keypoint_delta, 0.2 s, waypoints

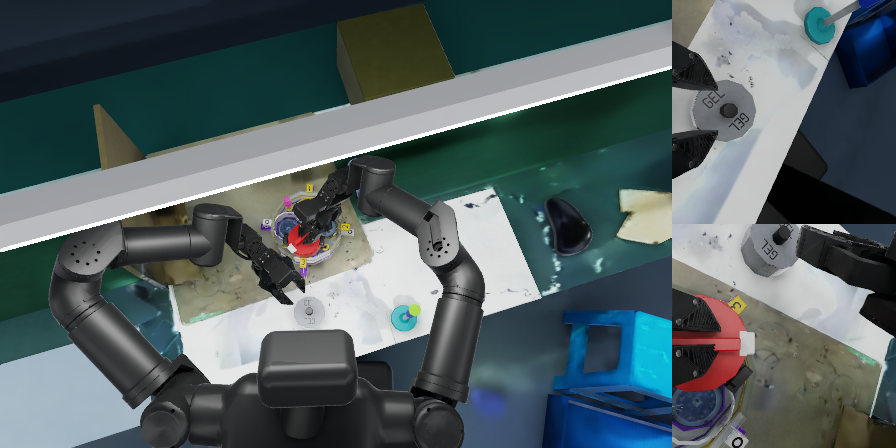R -84 1189 365, -42 83 -36, -65 0 76, 12. L -104 1176 199, 41 82 -39, -69 0 -72, 39. Camera 1329, 0 95 32, 100 -1 0

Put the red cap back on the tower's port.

R500505500492501509508501491 L500500500497500497503500504
